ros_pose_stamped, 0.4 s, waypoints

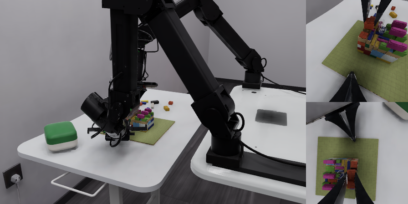R 354 63 76, -8 41 -91, 100 4 -6, 15. L 346 155 16, 34 -75 -56, -91 -42 1, 0. Camera -72 841 409, 38 -86 -34, -91 -40 0
right_pose: {position: {x: 0.3538, y: 0.0634, z: 0.0757}, orientation: {x: -0.680, y: -0.701, z: -0.123, w: 0.174}}
right_gripper: {position: 0.0148}
left_pose: {position: {x: 0.3457, y: 0.1554, z: 0.0155}, orientation: {x: 0.746, y: -0.475, z: 0.391, w: 0.255}}
left_gripper: {position: 0.0000}

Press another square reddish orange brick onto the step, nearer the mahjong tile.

right_pose: {position: {x: 0.3525, y: 0.0623, z: 0.0690}, orientation: {x: -0.679, y: -0.702, z: -0.127, w: 0.173}}
right_gripper: {position: 0.0096}
left_pose: {position: {x: 0.3434, y: 0.1572, z: 0.0037}, orientation: {x: 0.754, y: -0.472, z: 0.380, w: 0.253}}
